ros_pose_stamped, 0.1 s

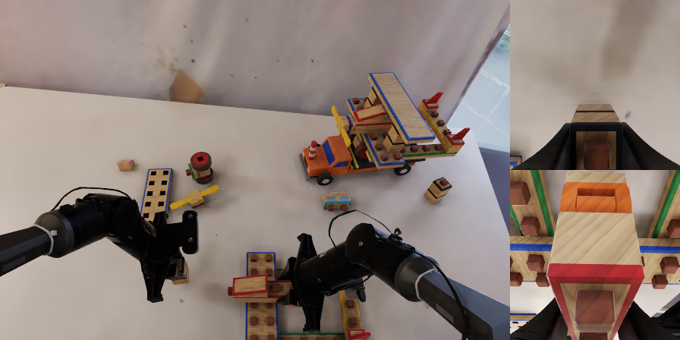R 215 -64 93, -5 51 -86, -99 -12 -1, 31. L 234 152 88, 6 -25 -97, -97 -23 0, 31. Camera 2 -36 733, 60 8 -79, 13 -99 0
right_pose: {position: {x: 0.2155, y: -0.0640, z: 0.0934}, orientation: {x: -0.723, y: 0.639, z: 0.194, w: 0.179}}
right_gripper: {position: 0.0313}
left_pose: {position: {x: 0.2343, y: 0.1517, z: 0.0884}, orientation: {x: 0.777, y: -0.616, z: 0.101, w: 0.078}}
left_gripper: {position: 0.0310}

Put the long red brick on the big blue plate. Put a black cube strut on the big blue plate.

right_pose: {position: {x: 0.2100, y: -0.0590, z: 0.0822}, orientation: {x: -0.722, y: 0.637, z: 0.204, w: 0.177}}
right_gripper: {position: 0.0000}
left_pose: {position: {x: 0.2342, y: 0.1516, z: 0.0885}, orientation: {x: 0.777, y: -0.616, z: 0.101, w: 0.078}}
left_gripper: {position: 0.0000}
